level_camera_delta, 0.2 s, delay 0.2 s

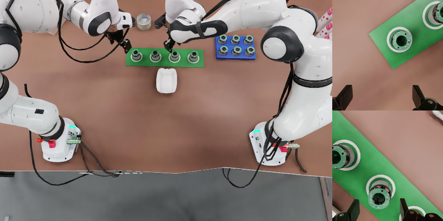R 59 1047 698, 2 100 -2, 70 0 71, 63. L -228 998 660, 0 100 0, 82 0 -58, 85. Camera 1142, 1 95 31, 100 -1 0

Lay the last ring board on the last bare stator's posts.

R503494491496500500501 L500500500500500500499
